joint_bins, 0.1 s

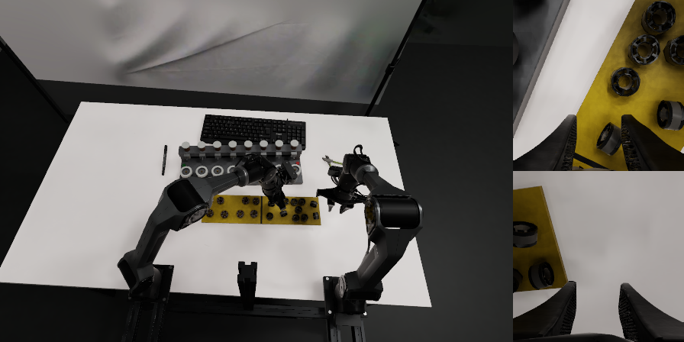R joints 2 105 -59 2 61 6, 272 -288 72, -17 3 -98, -12 -99 -1, 33. L joints -50 129 -96 -6 50 15, 315 -78 53, 12 -22 -97, -87 -49 0, 33. Camera -131 -20 983, 50 1 -86, 6 -100 2

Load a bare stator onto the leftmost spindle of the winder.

128 128 128 128 128 128 83 127 131 123 128 130 130 84
